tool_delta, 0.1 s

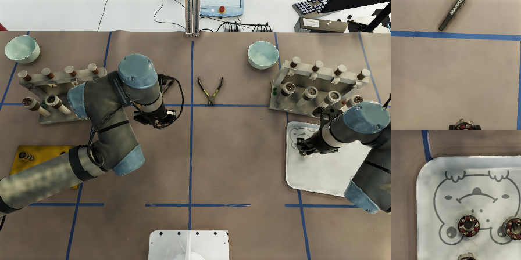R 405 757 205, 1 100 0, 98 -1 -18, 24. L -127 692 283, 0 100 0, 100 0 3, 24. Camera 802, 0 93 35, 100 0 0

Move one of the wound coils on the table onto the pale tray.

R500503512500500500515 L485613525500500504476
